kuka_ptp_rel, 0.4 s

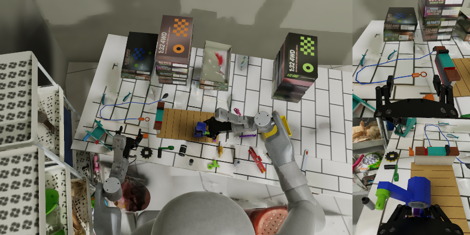R joints 38 33 -39 -71 21 9 70, 478 -58 115, 5 89 -46, 100 -6 0, 18. L joints 22 8 -2 -121 -6 25 -8, 459 229 125, 96 -13 -27, -13 -99 0, 69. Camera 68 54 1236, 38 -1 -93, 2 -100 2

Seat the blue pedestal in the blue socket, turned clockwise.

R: PTP_REL {A1 4.07, A2 -0.79, A3 -3.88, A4 5.21, A5 1.75, A6 -3.20, A7 1.23}
R: GRIP(4.2)
